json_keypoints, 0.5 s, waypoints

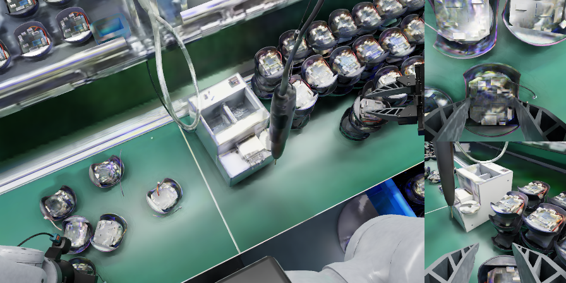R 238 -443 184, 50 71 -50, 82 -58 1, 34. L 196 252 35, 0 0 -100, -51 -86 0, 45. Camera 94 -15 802, 32 -15 -94, -43 -90 0
{"right": {"points": [177.7, -527.6, 243.8, 216.2, -427.4, 183.8, 260.0, -458.5, 184.1]}, "left": {"points": [195.9, 252.3, 154.6, 179.6, 224.3, 34.5, 212.9, 280.5, 34.7]}}

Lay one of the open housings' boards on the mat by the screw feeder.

{"right": {"points": [177.8, -527.7, 243.8, 216.5, -427.7, 183.7, 259.8, -458.4, 184.1]}, "left": {"points": [196.6, 256.3, 187.6, 180.7, 214.2, 73.0, 214.4, 257.3, 65.8]}}
